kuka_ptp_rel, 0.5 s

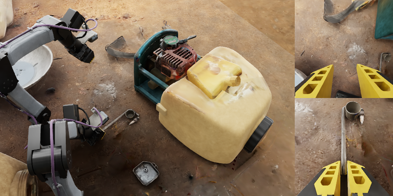R joints 69 101 43 -8 32 47, 205 77 18, 62 14 -77, 24 -97 2, 10. L joints 26 79 73 -59 2 6, 288 345 198, 38 14 -91, 34 -94 -1, 47. Camera 97 -489 986, 31 51 -80, 86 -52 0

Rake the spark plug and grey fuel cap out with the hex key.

R: PTP_REL {A1 1.59, A2 -2.33, A3 -0.34, A4 0.08, A5 3.09, A6 -0.22}
R: GRIP(0.0)
